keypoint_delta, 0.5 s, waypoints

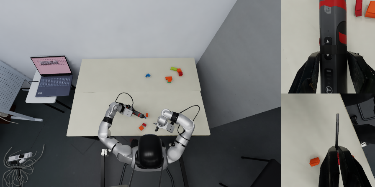R 124 972 158, 4 100 -3, -46 -1 -89, 3. L -84 977 273, 64 77 2, -43 38 -82, 34. Camera 1114, -2 92 40, 100 2 0

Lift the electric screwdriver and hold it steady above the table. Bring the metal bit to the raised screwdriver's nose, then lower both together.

R468500523498500497502500505 L500500500514487527486513473
